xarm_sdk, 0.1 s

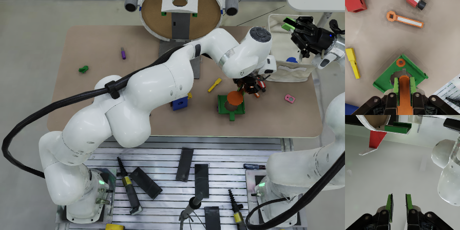R 476 -359 371, 27 92 28, -95 30 -8, 22. L 353 -246 114, -1 -4 -100, -70 -71 3, 18. Camera -245 18 1165, 42 2 -91, 2 -100 -1
right.set_servo_cartesian([476.2, -359.2, 370.9, -15.3, 73.1, 57.7])
right.set_gripper_position(218)
left.set_servo_cartesian([353.1, -245.6, 114.4, 178.0, -1.4, -44.6])
left.set_gripper_position(175)

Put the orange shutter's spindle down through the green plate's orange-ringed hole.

right.set_servo_cartesian([476.1, -359.0, 370.7, -15.2, 73.2, 57.9])
right.set_gripper_position(221)
left.set_servo_cartesian([355.8, -245.2, 108.9, 178.8, -1.0, -44.8])
left.set_gripper_position(0)
